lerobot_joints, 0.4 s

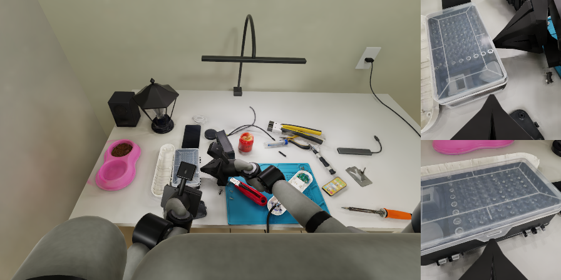R joints 1 16 -29 -90 -9 6 -45, 492 79 30, 25 86 -44, 96 -28 0, 0. L joints 41 37 -11 -148 8 41 9, 392 118 70, 77 -19 -60, -29 -96 -7, 0. Torso joints 680. Base. Camera 61 60 639, 69 -1 -73, 0 -100 1
{"right_j1.pos": 1.5, "right_j2.pos": 16.1, "right_j3.pos": -28.6, "right_j4.pos": -89.8, "right_j5.pos": -8.5, "right_j6.pos": 5.7, "right_j7.pos": -45.3, "right_grip.pos": 0, "left_j1.pos": 41.3, "left_j2.pos": 37.4, "left_j3.pos": -11.3, "left_j4.pos": -148.1, "left_j5.pos": 8.4, "left_j6.pos": 41.1, "left_j7.pos": 8.9, "left_grip.pos": 0, "t1.pos": 680.0, "forward.pos": 0.0, "left.pos": 0.0, "turn_left.pos": 0.0}

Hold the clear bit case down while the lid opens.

{"right_j1.pos": 0.2, "right_j2.pos": 17.7, "right_j3.pos": -29.3, "right_j4.pos": -93.1, "right_j5.pos": -7.2, "right_j6.pos": 7.9, "right_j7.pos": -47.0, "right_grip.pos": 0, "left_j1.pos": 41.3, "left_j2.pos": 37.4, "left_j3.pos": -11.3, "left_j4.pos": -148.1, "left_j5.pos": 8.4, "left_j6.pos": 41.1, "left_j7.pos": 8.9, "left_grip.pos": 0, "t1.pos": 680.0, "forward.pos": 0.0, "left.pos": 0.0, "turn_left.pos": 0.0}
